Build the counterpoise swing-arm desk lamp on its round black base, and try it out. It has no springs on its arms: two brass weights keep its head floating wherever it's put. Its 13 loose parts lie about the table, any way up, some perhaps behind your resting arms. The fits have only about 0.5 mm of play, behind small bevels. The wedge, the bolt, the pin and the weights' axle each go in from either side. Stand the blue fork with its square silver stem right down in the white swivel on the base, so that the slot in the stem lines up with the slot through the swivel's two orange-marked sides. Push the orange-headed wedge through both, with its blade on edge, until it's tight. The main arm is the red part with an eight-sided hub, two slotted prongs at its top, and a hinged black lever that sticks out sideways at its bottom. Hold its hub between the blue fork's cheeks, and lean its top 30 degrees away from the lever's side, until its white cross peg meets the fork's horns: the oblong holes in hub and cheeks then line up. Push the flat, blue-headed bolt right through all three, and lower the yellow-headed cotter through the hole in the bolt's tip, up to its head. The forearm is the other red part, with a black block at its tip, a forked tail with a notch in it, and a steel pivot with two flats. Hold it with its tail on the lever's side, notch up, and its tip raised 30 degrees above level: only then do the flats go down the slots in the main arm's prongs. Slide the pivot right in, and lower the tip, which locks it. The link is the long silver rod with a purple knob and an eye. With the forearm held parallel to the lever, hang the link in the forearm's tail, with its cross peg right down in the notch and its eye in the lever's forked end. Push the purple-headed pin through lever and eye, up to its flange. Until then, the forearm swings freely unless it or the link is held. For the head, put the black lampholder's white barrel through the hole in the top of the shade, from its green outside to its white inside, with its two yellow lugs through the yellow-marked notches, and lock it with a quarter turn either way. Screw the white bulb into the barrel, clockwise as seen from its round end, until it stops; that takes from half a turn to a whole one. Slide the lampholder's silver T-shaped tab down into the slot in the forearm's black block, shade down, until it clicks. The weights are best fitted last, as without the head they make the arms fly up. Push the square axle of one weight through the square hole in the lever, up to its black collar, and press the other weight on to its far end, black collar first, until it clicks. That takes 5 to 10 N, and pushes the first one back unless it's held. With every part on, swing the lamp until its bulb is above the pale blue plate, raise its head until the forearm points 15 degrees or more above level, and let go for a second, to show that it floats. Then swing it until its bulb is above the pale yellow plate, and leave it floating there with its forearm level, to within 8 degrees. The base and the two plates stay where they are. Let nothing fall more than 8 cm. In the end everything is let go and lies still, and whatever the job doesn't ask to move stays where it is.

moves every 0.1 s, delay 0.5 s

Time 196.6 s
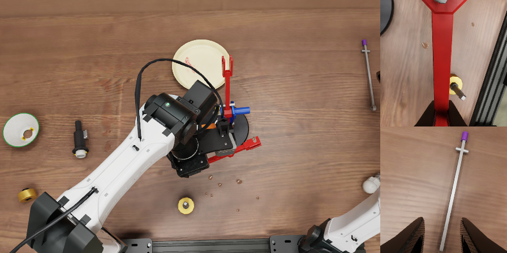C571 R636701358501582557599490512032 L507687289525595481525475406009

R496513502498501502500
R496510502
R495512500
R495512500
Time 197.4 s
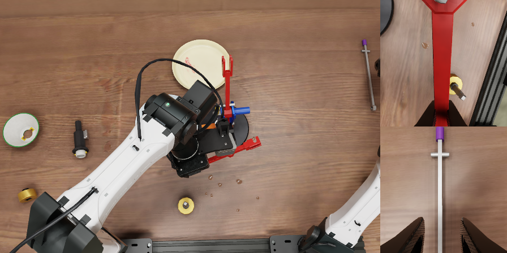C571 R642711369503587549600501493032 L507687289525595481525475406009

hold
hold
hold
hold
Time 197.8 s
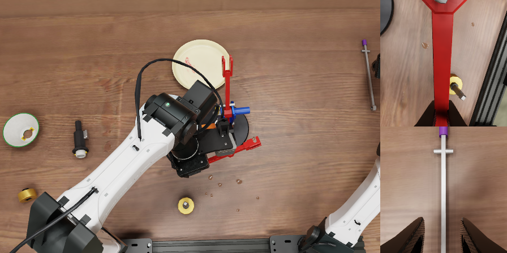C571 R640713370502588548600502493032 L507687289525595481525475406009

R500512503
R500524508
R499534508
R498540507
R499530506
R500520506
R501507505
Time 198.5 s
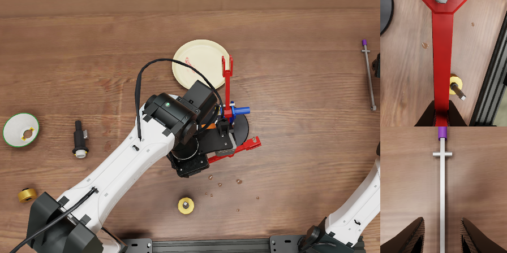C571 R641714371503586550600501493032 L507687289525595481525475406009

R502501504
R502499504
R502499504
R502499504
